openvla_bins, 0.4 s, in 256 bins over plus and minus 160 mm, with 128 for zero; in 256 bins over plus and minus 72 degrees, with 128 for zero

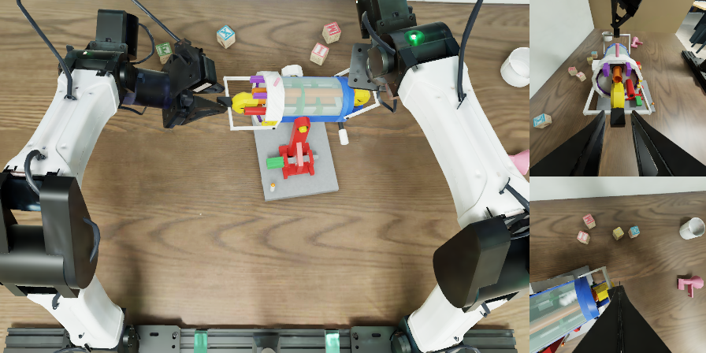R 197 -178 751, 18 -15 97, 98 14 -16, 0. L -78 -131 746, 85 4 53, 15 94 -31, 35. Camera 856, 4 -31 -95

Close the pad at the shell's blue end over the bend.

137 134 149 128 128 128 0 128 128 128 128 128 128 90
